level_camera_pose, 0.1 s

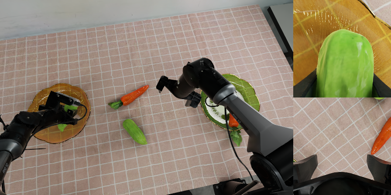R 113 647 239, -12 99 5, -89 -13 43, 100. L -286 708 199, 20 88 44, 93 -2 -38, 37. Camera 767, 2 94 34, 100 -2 0
R528662310488599505411487543100 L429677300520588544593498462037

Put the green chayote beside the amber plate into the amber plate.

R517661311484599507418483554100 L427680300518588544593499464000
